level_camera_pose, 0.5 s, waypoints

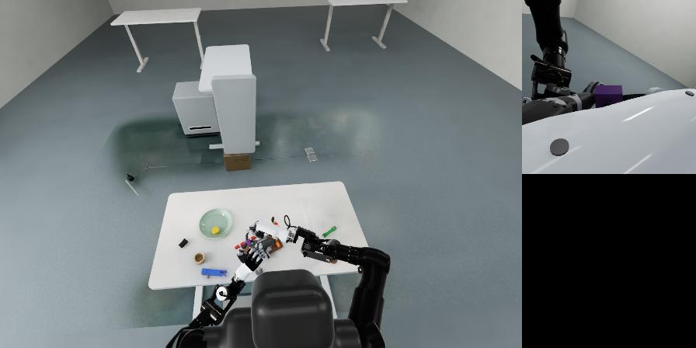R -70 881 384, -85 15 -50, -52 -38 77, 22, tips -26 117 185, -32 165 206, -38 125 157, -59 130 148, -79 136 140. L -73 884 384, -16 -92 36, 80 9 59, 11, tips 10 122 196, 12 168 202, 23 127 151, 45 133 146, 66 138 140. Camera 1238, -2 76 65, 100 2 0
R483720346415515450448462577022t500500500i500500500m500500500r500500500l500500500 L482721346484408536580509559011t500500500i500500500m500500500r500500500l500500500

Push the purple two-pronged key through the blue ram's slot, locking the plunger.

R483720346415515450448462577021i500502500 L482721346486408536580510558000
